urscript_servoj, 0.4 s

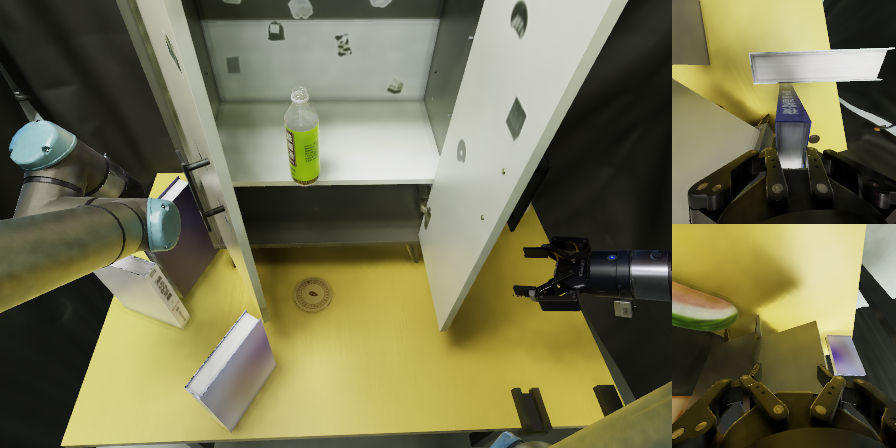R joints 39 -84 129 -108 -40 -124, 469 -344 301, 40 72 -57, -87 49 0, 88. L joints 87 -68 110 -153 -98 19, 637 363 270, 34 -15 -93, 39 92 -1, 35. Camera 85 9 932, 62 -2 -78, -3 -100 1
servoj([0.6739, -1.4690, 2.2519, -1.8766, -0.7034, -2.1652]) # right
rq_move(0) # right
servoj([1.5211, -1.1918, 1.9283, -2.6767, -1.7152, 0.3376]) # left
rq_move(153) # left

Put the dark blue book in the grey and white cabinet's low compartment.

servoj([1.5213, -1.2185, 1.9139, -2.6372, -1.7157, 0.3384]) # left
rq_move(255) # left
